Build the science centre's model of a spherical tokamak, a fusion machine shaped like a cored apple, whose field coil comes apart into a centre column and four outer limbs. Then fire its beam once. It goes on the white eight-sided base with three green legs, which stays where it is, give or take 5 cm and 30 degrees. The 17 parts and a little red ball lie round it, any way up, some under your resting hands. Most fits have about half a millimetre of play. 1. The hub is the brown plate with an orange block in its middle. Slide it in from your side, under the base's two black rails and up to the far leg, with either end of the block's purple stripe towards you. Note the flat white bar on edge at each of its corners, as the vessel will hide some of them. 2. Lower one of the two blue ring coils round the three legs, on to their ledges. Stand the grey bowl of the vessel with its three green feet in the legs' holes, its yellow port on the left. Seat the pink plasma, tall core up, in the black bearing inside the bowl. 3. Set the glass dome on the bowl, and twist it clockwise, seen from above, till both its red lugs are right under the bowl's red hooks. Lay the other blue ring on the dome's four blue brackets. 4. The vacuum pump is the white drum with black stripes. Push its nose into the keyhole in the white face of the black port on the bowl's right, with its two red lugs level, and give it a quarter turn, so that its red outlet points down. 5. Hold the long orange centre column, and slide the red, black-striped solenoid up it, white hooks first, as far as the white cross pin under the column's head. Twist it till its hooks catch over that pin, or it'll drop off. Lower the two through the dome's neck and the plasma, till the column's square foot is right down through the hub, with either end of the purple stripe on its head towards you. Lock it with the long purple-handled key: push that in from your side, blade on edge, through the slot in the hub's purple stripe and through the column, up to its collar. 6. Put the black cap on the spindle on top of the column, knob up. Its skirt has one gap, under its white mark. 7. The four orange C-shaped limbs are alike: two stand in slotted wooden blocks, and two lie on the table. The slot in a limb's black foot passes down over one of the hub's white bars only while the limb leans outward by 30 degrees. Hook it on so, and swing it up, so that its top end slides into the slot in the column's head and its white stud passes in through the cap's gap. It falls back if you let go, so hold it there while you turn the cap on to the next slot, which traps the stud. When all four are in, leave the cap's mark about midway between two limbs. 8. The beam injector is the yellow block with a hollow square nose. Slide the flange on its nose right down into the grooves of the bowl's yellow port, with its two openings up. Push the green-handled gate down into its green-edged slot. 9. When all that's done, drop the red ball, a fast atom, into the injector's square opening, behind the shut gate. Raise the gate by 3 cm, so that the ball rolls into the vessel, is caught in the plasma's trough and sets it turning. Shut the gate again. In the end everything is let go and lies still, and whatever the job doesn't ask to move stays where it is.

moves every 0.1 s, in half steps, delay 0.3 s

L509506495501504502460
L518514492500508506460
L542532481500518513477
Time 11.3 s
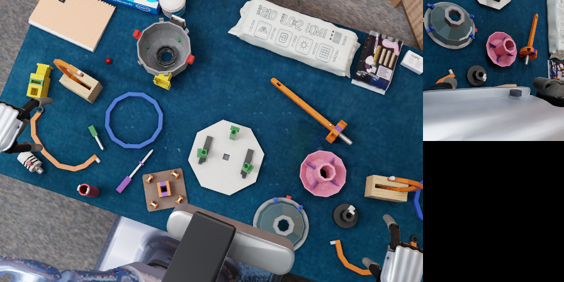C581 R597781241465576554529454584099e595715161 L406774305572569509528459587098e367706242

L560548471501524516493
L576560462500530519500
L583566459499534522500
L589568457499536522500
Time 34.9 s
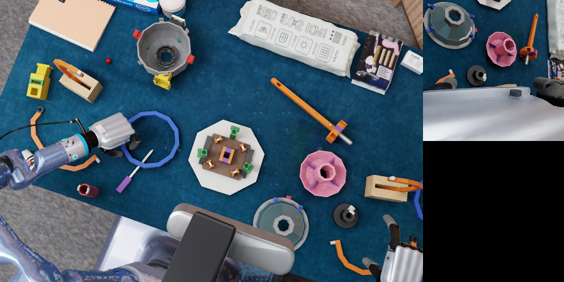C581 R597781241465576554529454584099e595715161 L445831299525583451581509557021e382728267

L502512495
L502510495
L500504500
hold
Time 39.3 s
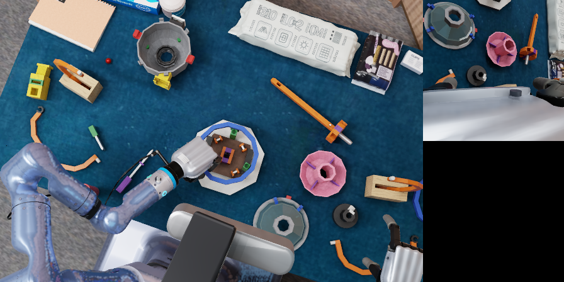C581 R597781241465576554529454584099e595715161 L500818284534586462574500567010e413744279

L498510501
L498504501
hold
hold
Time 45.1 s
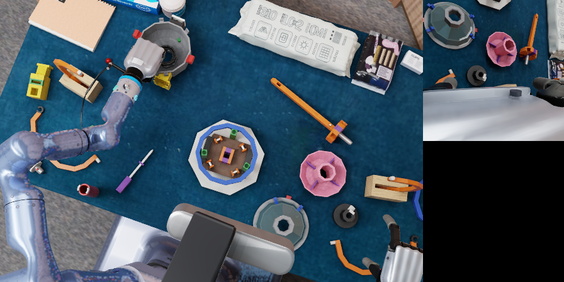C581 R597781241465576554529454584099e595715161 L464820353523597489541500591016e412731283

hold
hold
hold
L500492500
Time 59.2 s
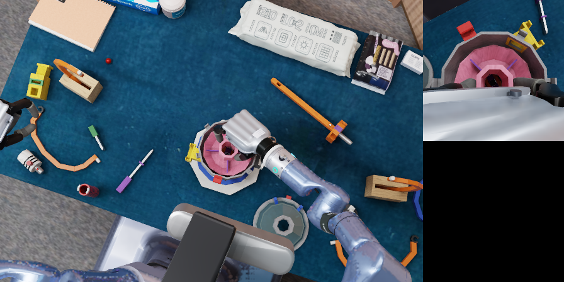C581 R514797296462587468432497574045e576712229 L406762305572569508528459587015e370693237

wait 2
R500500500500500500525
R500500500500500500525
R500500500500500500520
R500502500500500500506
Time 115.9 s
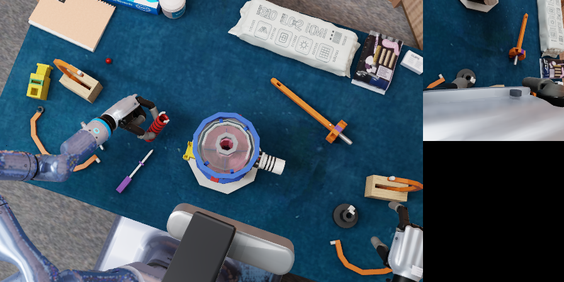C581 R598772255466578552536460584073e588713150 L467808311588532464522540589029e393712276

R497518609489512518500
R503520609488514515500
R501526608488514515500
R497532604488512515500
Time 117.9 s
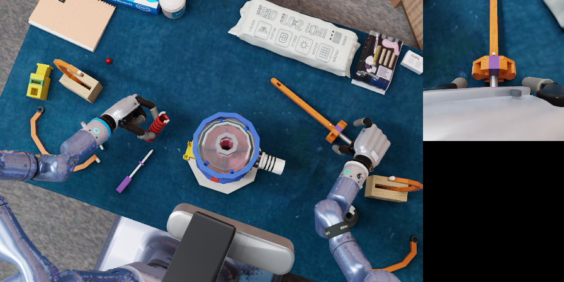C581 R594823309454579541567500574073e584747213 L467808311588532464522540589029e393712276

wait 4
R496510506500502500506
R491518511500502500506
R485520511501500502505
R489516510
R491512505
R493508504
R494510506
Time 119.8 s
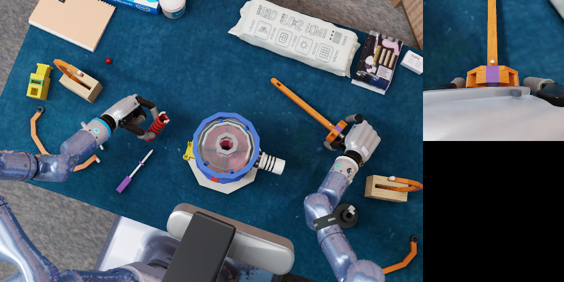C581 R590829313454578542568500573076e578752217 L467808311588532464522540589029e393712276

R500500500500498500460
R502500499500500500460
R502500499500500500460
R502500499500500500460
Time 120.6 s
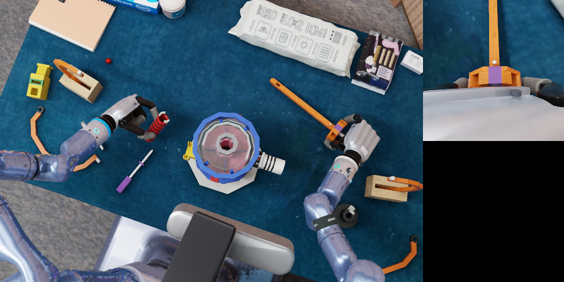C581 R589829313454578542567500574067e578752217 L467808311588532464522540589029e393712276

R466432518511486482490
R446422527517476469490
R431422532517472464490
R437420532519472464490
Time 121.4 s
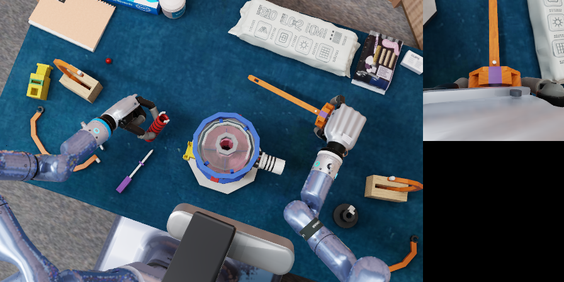C581 R575806319469584544545472585067e580746220 L467808311588532464522540589029e393712276

R424418526512466468490
R419416523510464467490
R415418518507462470490
R413422513502462474490
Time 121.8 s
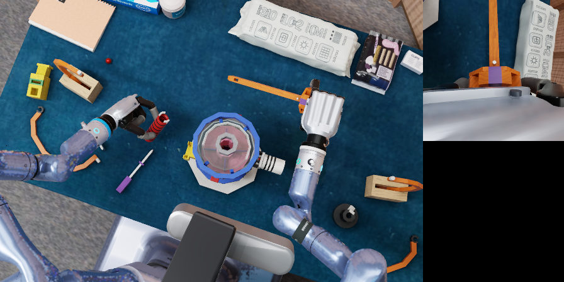C581 R561791325480586548517455588067e579740224 L467808311588532464522540589029e393712276

R413422511500462475490
R411422511498460475490
R410424509498460475490
R412424509498460475490
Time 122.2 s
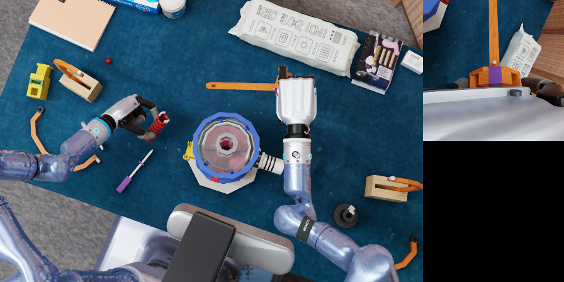C581 R544774328486588546484452586067e579727227 L467808311588532464522540589029e393712276

R410422507497460473490
R415420510497462473490
R413420511498462475490
R415424510499460473490
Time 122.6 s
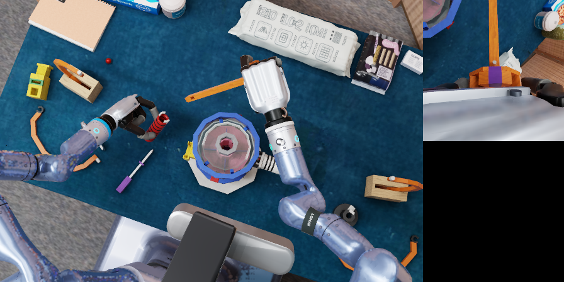C581 R526759330489591540452460578067e577710228 L467808311588532464522540589029e393712276

R426440506502466474490
R443456507504474473490
R463482504504484480490
R483496499508492487490
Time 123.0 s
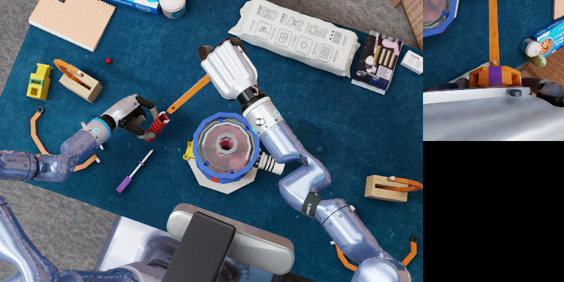C581 R508743332491593534428470562067e573701229 L467808311588532464522540589029e393712276

R497508499
R497506497
hold
hold
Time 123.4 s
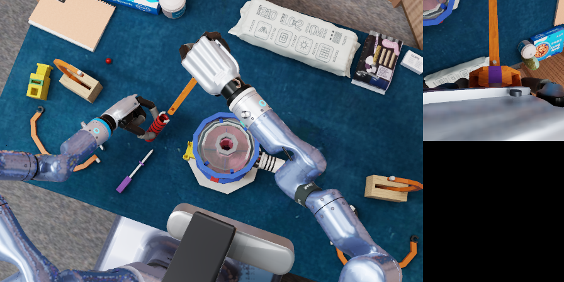C581 R502740332498593536420477555067e568697230 L467808311588532464522540589029e393712276

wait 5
R497500499 L502500499501498502490
R496500499 L502498499
R496500499 L501498497500498500490
R497500499501500502490 L498500501500494500490
R497502497 L501498502
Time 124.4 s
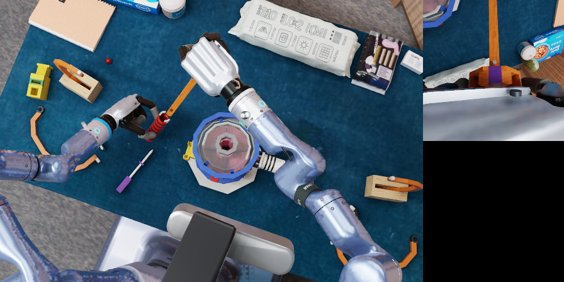C581 R502740332497593536420477555067e568698231 L468808311588532465521540589029e394711276

R497508497 L504496501
R497510497 L504494501
R497510497 L503492501
R495510498 L503492501
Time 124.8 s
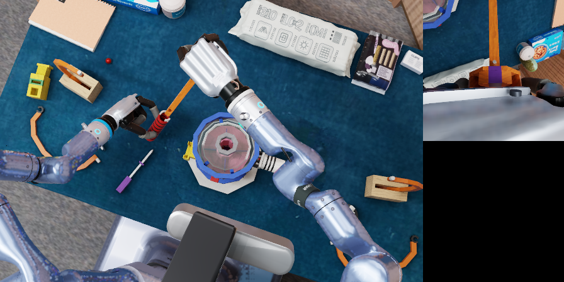C581 R501740332496593536420476554067e569699231 L468807311589532467519540590029e395711277

R494510496 L504492501
R494512494 L504492501
R494512496 L504492501
R497508497 L503496501
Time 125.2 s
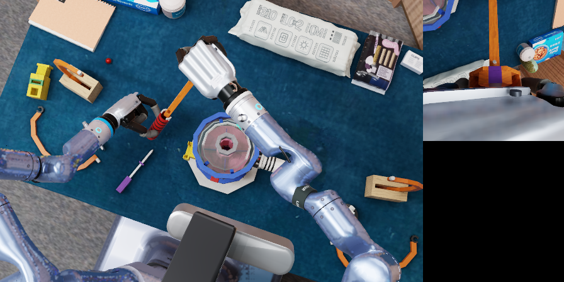C581 R500742331497593537420476554067e570702231 L469805312589532467519540590029e395709277

R499504498
hold
hold
R495510498 L503492503
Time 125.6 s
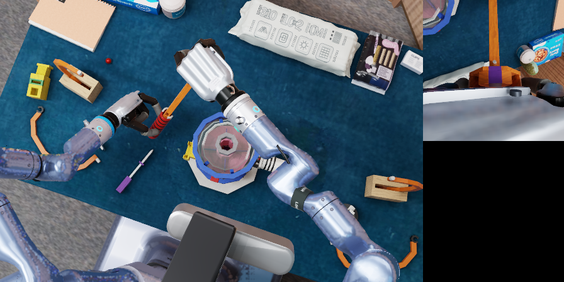C581 R500744331496593536420476554067e571704231 L470804312589532467519540590029e396708277

R489518493 L508482506503500501490
R485530488 L515474507
R485532488 L516470509
R481532487 L515468512
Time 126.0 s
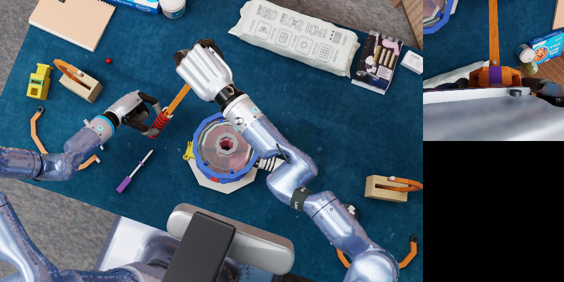C581 R499745331497593537419476554067e571705232 L470803313589532467519540590029e397706277

R479532488 L516470509
R481532487 L516470509
R481532487 L516470509
R481530487 L516470509
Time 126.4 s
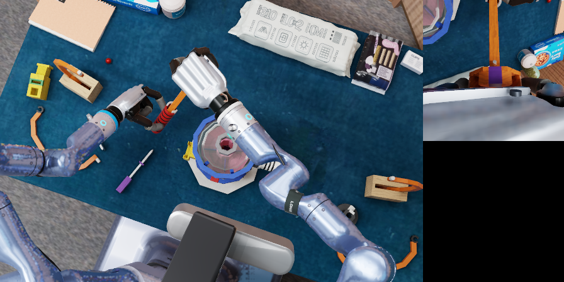C581 R496751329497593536420476555067e569706233 L473797315589533467519539590029e400701277

R481532487 L516468509
R482528489 L514472510
R484524491 L511476509
R487518492 L511480507
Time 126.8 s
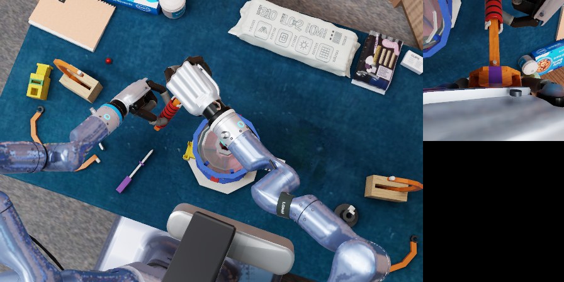C581 R493758326496593536420476555067e567707235 L476790317589532467519539590029e403695276

R492508496 L506490504
R494506496 L503494503
R492506496 L503494503
R492508496 L503492503
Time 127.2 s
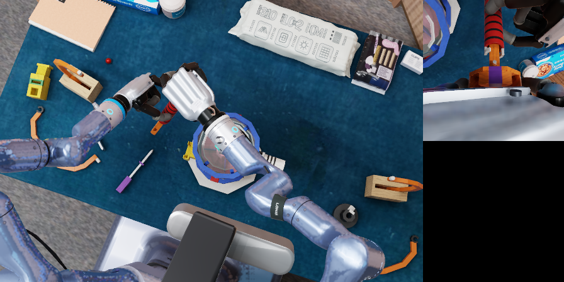C581 R491762325496593536420476555067e565709236 L479786319589533467519539590029e405691275

R492508496 L503490503
R492506496 L503492503
R494506496 L503494503
R495504498 L503496501
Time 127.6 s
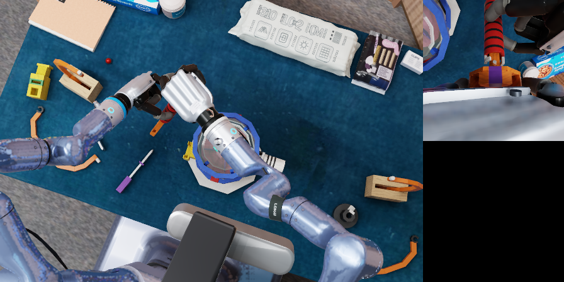C581 R490764324496593536420476555067e565709237 L479784319589533467519539590029e406690274

R495504498 L501496502
R496502499508488504490 L501498502495510498490
R497502499511478507490 L501500502489520493490
R503500501516476505490 L506496504488524489490
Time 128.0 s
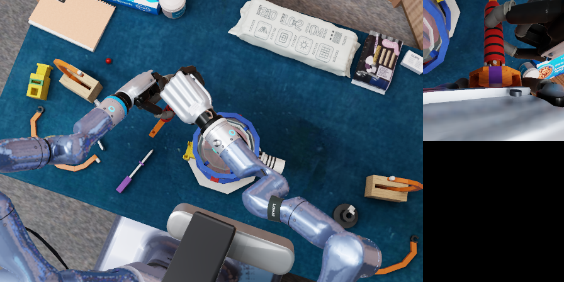C581 R489765324496593536420476555067e565711237 L480783319589533467519539590029e406689274

R503498503518476502490 L506494506488524489490
R503496501518474502490 L506492504488522489490
R501496502518474504490 L506492504488522489490
R501498502518474504490 L506492504488524489490
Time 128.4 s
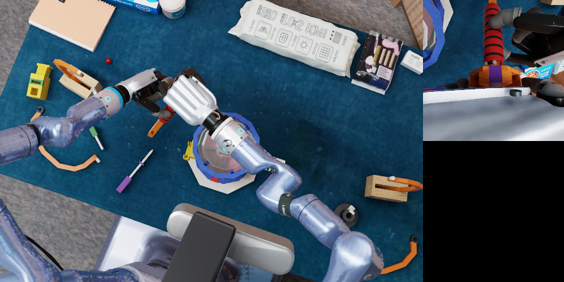C581 R489766323485591539415467542067e568719236 L479784319584527452533544583029e399695274

R501498502516474505490 L506492504486524490490
R501496502514480504490 L506492504489518491490
R500498500511486502490 L503492503493512492490
R498498501508488504490 L503494503494512494490
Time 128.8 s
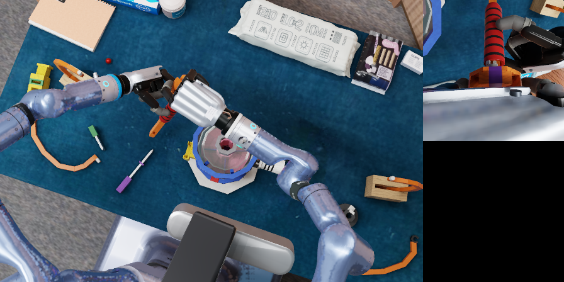C581 R490766324472585544411460522067e565723238 L480784319575517436550549572029e393708275

R499498503508488504490 L503494503494512494490
R498496501507492502490 L504494501496508495490
L504494501
L506494500
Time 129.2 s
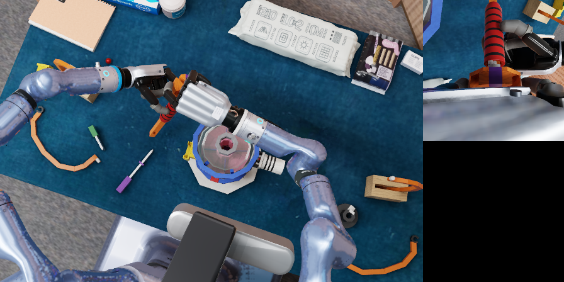C581 R490766324465581546411455511067e559731240 L480784320569510428559551563029e395716277

L506494500
L506494498
L506494498
L506496498
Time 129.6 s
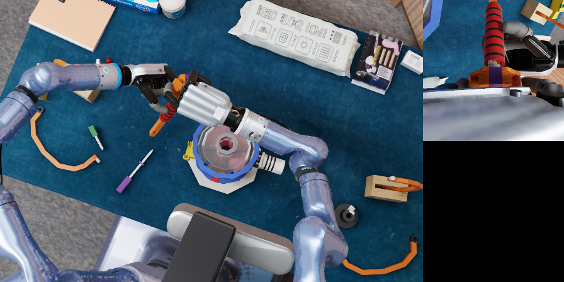C581 R490766324463580547411455508067e556734241 L479784320567509427560551561029e396718278

L504496499
L504496499
L504498499
L504498499
L504498499
L504498499
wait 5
L502498499500500500522
L502498499500500500522
L504498499500500500517
L492506503501498504505
L491506505
L492506503
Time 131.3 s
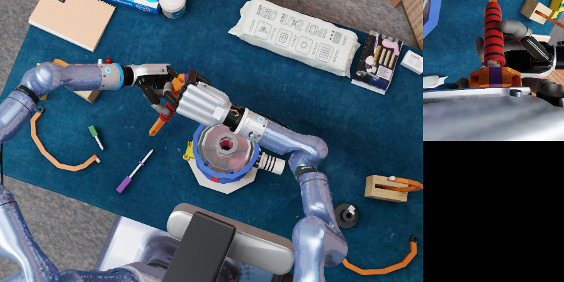C581 R489765324463580547411455507067e556733241 L481782319567507426562550561038e397718278

L492508503
L487504511
L481500519
L482496521
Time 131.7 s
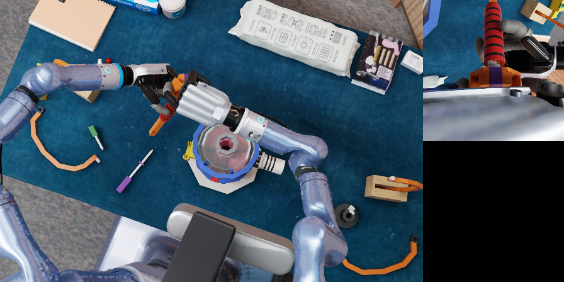C581 R489765324463580547411455507067e556733241 L481783320567508426561550561039e397717278

L489494517
L494492515
L496492512
L498492511
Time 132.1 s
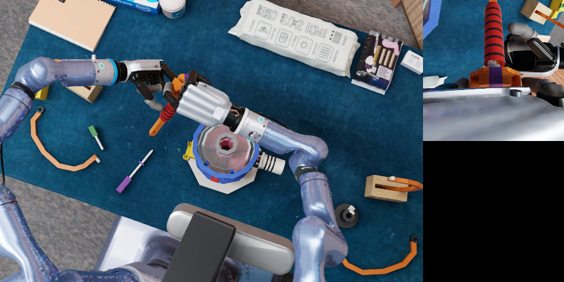C581 R489765324463580547411455507067e556733241 L477784323567509427560551562039e397719279

L497492510
L497492510
L499494509
L504494505
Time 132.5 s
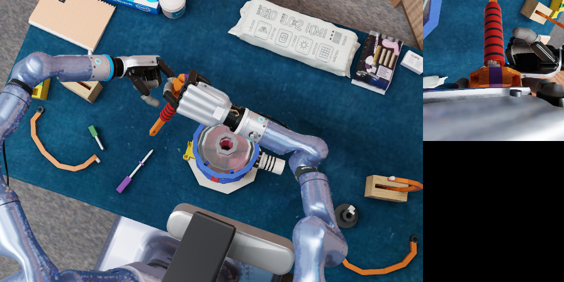C581 R489765324463580547411455507067e556733241 L475783325567509427560551562039e398720279

L504494501
L506494500
L504494501
L504494501
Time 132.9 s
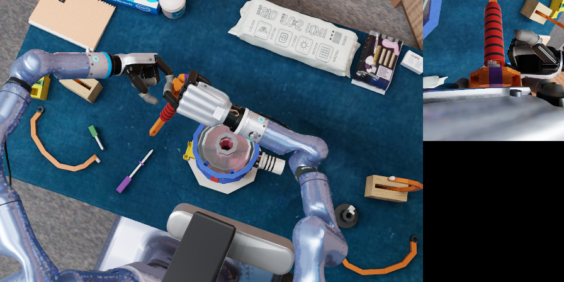C581 R489765324463580547411455507067e556733241 L474783326568509427560551562039e399720280

L504496499
L502498499
hold
hold
hold
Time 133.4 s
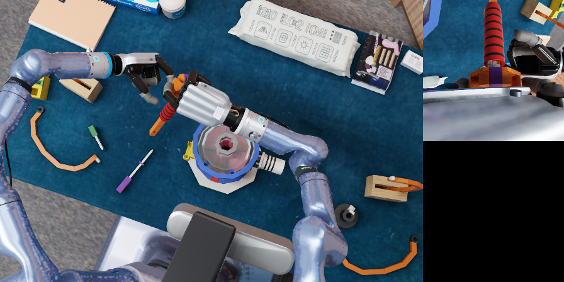C581 R489765324463580547411455507067e557733241 L474783326567509427560551562040e399720280

hold
R503490497501502497490 L492494501503498503500
R506480494 L484490503504496507500
R517450488504504492490 L463480508512490517500
R523430480506508487490 L445476506515486526500
R527408474506510487490 L430470507522482533500
R530404471506510485490 L425468502522480535500
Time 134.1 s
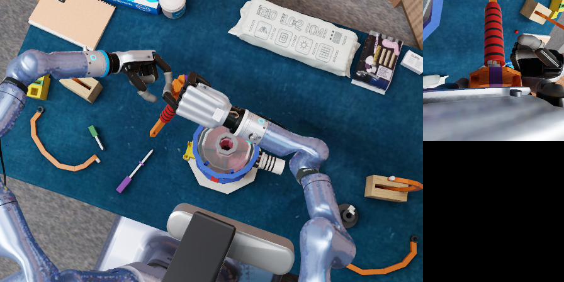C581 R490762322465581548410457508067e560727239 L472780327569513429557551565040e397715278

R530398469509510482490 L414468495528482533500
R529398467509512482490 L411470488534484531500
R531402460510512480490 L408478472537486523500
R538406456512514475490 L407484462541492516500
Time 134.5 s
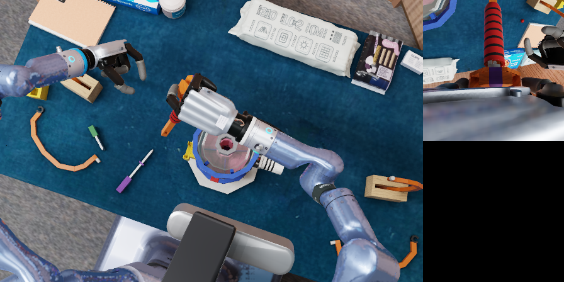C581 R495744316477581554407466512067e571705231 L458771331573539445535548580040e391694267

R546424444515516470490 L409494451542496507500
R552438436516520467490 L423490446547502501500
R552468440515520470490 L424484444552506497500e420542388
R547486450512516475490 L419480441557506493500e420562375
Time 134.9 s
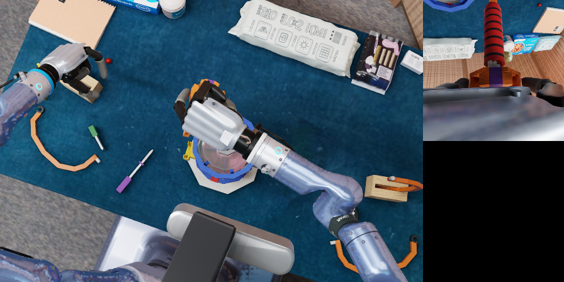C581 R503725307496579561404480519067e574684214 L438766327570563466521527594040e386679249

R526506472504510486490 L413478437561506492500e428576370
R509508495 L411478437560506490500e446580379
R503508501 L421484449548502492500
L425496460537500496500
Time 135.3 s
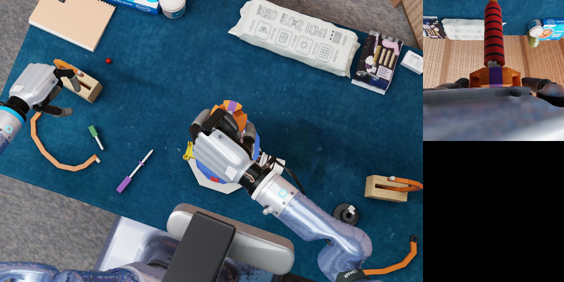C581 R511719296518572567404497529067e573673195 L423765317569571485526496596040e373686231

L448500471524500496500
L464504483515500499500
L486504490506500500500
L494506496
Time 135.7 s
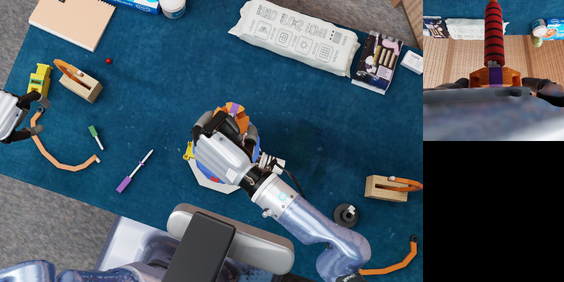C581 R512720295519571567405498530067e573672194 L409761307572569506529463588040e366700214

L499504496
L499504496
L499504496
L499504496
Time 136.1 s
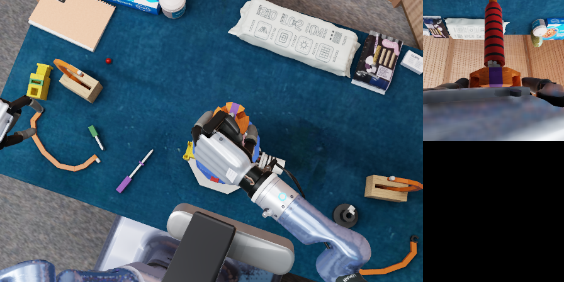C581 R512720295520571567405498530067e573672194 L406761306572569509529459586040e365703212

L499504498
hold
hold
hold
hold
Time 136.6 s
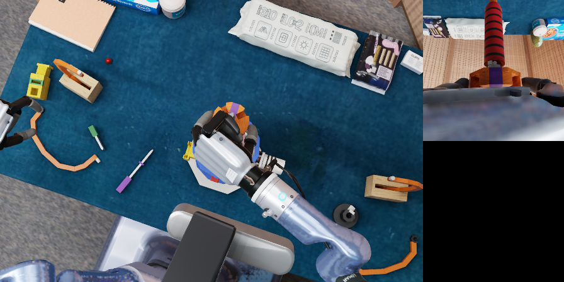C581 R512720295520571567405498530067e573672194 L406762305572569509528459587040e365703212

R502502499
R502506499
R499518498
R497528497501498502490
R497548497
R497564497
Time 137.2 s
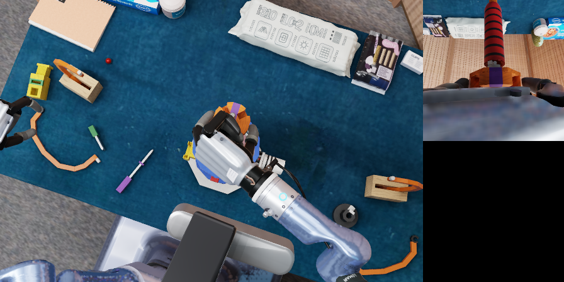C581 R513721296520571568405498530067e574673195 L406762305572569509529459587040e365703212

R499546496
R499546498
R500560500
R499550496
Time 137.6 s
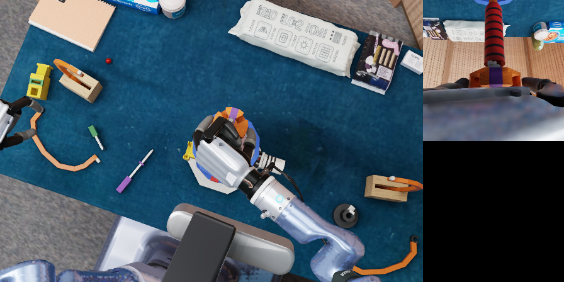C581 R512731295519570569404498529067e577678200 L406762305572569509529459587040e365703212

R499542496
R497556499
R499562498
R499548498
